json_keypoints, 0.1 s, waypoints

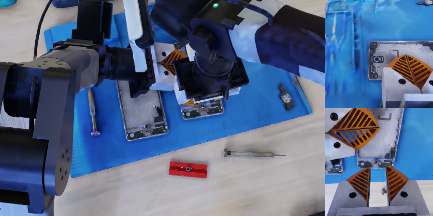R 268 -76 57, 1 0 -100, -1 -100 0, 25. L 348 -63 17, -10 -87 -48, -99 11 -1, 0. Camera 28 71 771, 32 -9 -94, -27 -96 0
{"right": {"points": [267.0, -76.1, 176.8, 268.3, -53.3, 56.8, 267.9, -98.5, 56.8]}, "left": {"points": [359.1, 41.9, 74.4, 337.7, -61.8, 17.1, 357.5, -64.1, 17.2]}}

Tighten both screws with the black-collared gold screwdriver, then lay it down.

{"right": {"points": [220.3, -89.9, 179.8, 208.0, -70.8, 59.8, 233.1, -109.4, 59.9]}, "left": {"points": [366.7, 35.8, 90.9, 345.1, -65.8, 30.0, 364.9, -68.0, 29.7]}}
